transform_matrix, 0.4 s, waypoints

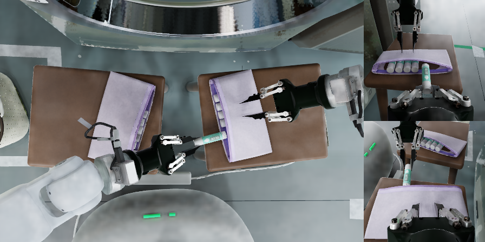R 459 -196 288, -17 68 -71, 97 25 0, 30. L 379 -82 272, 20 -82 -54, -97 -24 0, 18. Camera 452 -2 956, -3 -6 -100, 0 -100 6
right matrix: -0.179 0.968 -0.173 0.459 0.687 0.249 0.683 -0.196 0.705 0.003 -0.710 0.288; gripper: 0.030
left matrix: 0.131 -0.970 0.204 0.379 -0.523 -0.243 -0.817 -0.082 0.842 0.001 -0.539 0.272; gripper: 0.018

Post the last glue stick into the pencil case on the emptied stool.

right matrix: -0.178 0.969 -0.173 0.459 0.687 0.248 0.683 -0.197 0.704 0.003 -0.710 0.288
left matrix: 0.130 -0.970 0.205 0.391 -0.531 -0.243 -0.812 -0.113 0.837 -0.003 -0.547 0.266; gripper: 0.000
